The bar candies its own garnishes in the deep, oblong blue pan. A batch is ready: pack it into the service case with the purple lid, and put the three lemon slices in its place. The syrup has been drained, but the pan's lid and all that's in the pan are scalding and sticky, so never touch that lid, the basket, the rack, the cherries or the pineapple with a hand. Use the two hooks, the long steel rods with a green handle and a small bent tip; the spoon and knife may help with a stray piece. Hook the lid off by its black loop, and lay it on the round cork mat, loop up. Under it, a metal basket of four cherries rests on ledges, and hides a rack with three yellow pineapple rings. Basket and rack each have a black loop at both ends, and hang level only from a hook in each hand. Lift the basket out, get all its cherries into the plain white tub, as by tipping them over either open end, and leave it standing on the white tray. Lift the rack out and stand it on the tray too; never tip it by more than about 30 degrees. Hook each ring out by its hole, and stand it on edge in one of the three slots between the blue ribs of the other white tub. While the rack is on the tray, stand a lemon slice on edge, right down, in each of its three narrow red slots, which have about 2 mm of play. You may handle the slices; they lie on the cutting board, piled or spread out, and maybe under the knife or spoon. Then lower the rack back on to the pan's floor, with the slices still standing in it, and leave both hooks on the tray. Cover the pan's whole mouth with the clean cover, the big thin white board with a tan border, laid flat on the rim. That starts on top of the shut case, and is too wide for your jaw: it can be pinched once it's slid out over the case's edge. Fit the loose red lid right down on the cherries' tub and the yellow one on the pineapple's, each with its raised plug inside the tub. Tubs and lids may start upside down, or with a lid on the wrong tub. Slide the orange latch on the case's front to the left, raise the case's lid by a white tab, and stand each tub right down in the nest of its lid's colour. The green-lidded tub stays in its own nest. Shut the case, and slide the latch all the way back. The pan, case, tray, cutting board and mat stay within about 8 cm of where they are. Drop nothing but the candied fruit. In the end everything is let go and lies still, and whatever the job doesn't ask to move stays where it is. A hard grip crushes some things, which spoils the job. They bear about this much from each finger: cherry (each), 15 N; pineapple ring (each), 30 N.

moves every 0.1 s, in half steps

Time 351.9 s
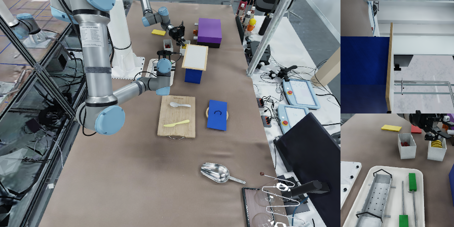C555 R489707484498571571600500502045 L527702555549499413502400503036

L485422538479486511500
L488446530485488508500
L492468519491492505500
L495486511494496503500
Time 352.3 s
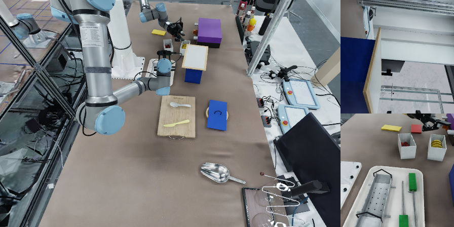C555 R489707484498571571600500502045 L525694558554494416505401510036

L499494506
hold
hold
hold
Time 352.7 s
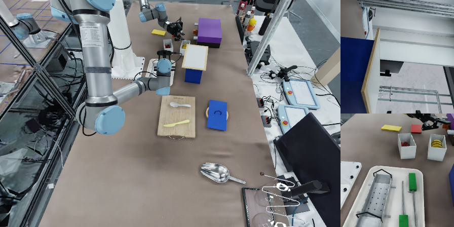C555 R489707484498571571600500502045 L525694559554493416505401511036

hold
L503498506498498500500
L512490515492494503500
L526478531481488508500
L543462553466480516500
L560446577450470522500
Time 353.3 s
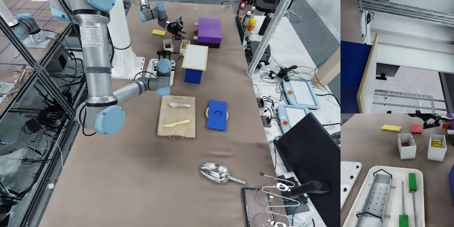C555 R489707484498571571600500502045 L528691562558489419508402519036

L574434606435464530500
L584426637420458534500
L588426666404454540500
L589428694393452544500
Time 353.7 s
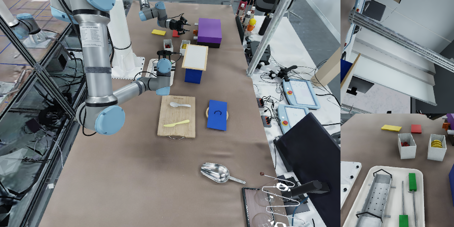C555 R489707484498571571600500502045 L537684574571478433514412545036

L584438719381450545500
L576454738371452547500
L564474754365452545500
L551496760360452542500
